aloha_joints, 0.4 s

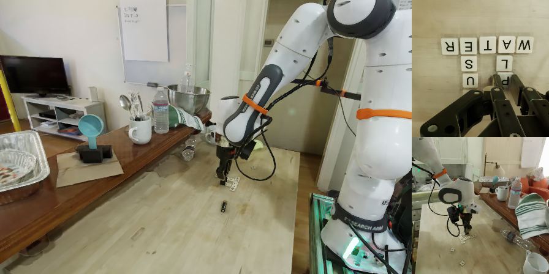R joints -12 9 0 -148 -1 157 -12, 431 -94 17, -1 0 -100, 1 100 0, 17. Camera 224 637 525, 34 -86 -39, -92 -39 4
[-0.217, 0.148, -0.004, -2.583, -0.015, 2.736, -0.212, 0.19]

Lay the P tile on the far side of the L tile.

[-0.218, 0.159, -0.004, -2.580, -0.014, 2.746, -0.217, 0.00]
